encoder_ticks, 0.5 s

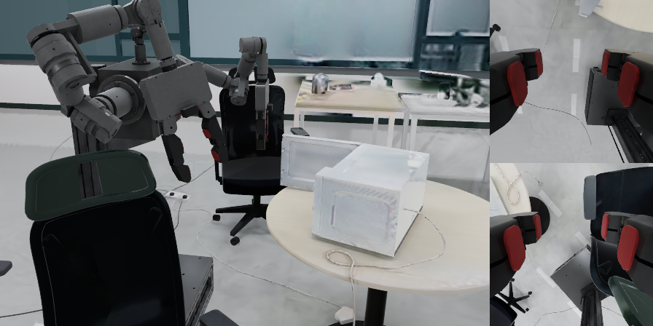R joints 55 40 158 108 116 -90 -82, 415 -417 384, 28 2 -96, -66 -72 -21, 106. L joints -148 -61 126 -112 -72 132 -65, 463 435 198, 1 0 -100, -1 -100 0, 106. Torso joints 553. Base. Camera 755 -1610 847, -17 92 -34, 98 18 0
2673,2507,3845,3282,3369,1030,1113,106,362,1360,3487,771,1231,3545,1312,106,553,0,0,2048

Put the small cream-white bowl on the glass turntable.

2673,2507,3845,3282,3369,1030,1113,106,362,1360,3487,771,1231,3545,1312,106,553,-4,-25,2041
